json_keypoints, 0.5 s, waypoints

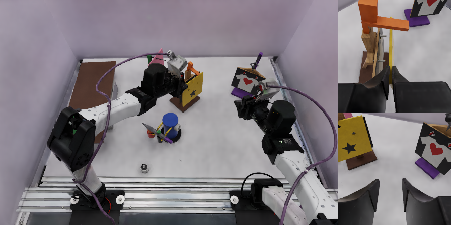R 323 -252 204, 94 29 -17, 30 -95 1, 37. L 408 -39 199, 64 -71 -30, -71 -69 12, 5. Camera -133 7 827, 54 2 -84, 1 -100 -3
{"right": {"points": [209.9, -287.0, 223.9, 314.3, -224.4, 203.7, 331.5, -279.2, 204.1]}, "left": {"points": [331.1, 45.7, 235.1, 399.0, -48.0, 200.9, 416.8, -30.7, 198.1]}}

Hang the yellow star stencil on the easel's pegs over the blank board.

{"right": {"points": [210.7, -287.2, 222.7, 314.8, -224.2, 201.8, 332.2, -279.9, 202.1]}, "left": {"points": [338.5, 45.3, 241.4, 407.3, -48.9, 211.3, 422.0, -35.4, 209.5]}}
